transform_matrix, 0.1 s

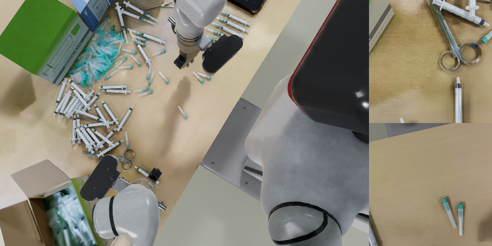R 294 -55 56, -1 0 -100, 24 97 0, 13. L 204 287 55, 0 0 -100, -4 -100 0, 18. Camera 182 154 754, 4 -8 -100, -85 -53 1
right matrix: -0.972 0.236 -0.005 0.294 0.236 0.972 -0.001 -0.055 0.005 -0.003 -1.000 0.056; gripper: 0.013
left matrix: 0.999 -0.043 -0.002 0.204 -0.043 -0.999 -0.004 0.287 -0.002 0.005 -1.000 0.055; gripper: 0.018

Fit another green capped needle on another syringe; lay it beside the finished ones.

right matrix: -0.972 0.234 -0.002 0.288 0.234 0.972 0.002 -0.052 0.002 0.001 -1.000 0.045
left matrix: 0.999 -0.043 -0.003 0.206 -0.043 -0.999 -0.004 0.286 -0.003 0.004 -1.000 0.044; gripper: 0.017
